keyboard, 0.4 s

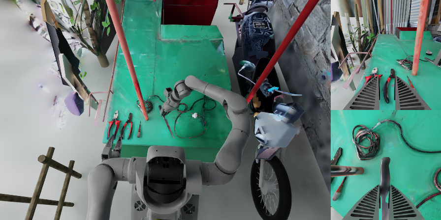R -5 1223 636, -30 95 2, 88 27 38, 21. L -291 1149 437, 5 35 94, 100 0 -5, 35. Camera 1291, 0 88 48, 100 -1 0

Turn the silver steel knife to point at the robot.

R> a11 f18 w14 k4 e11 x21
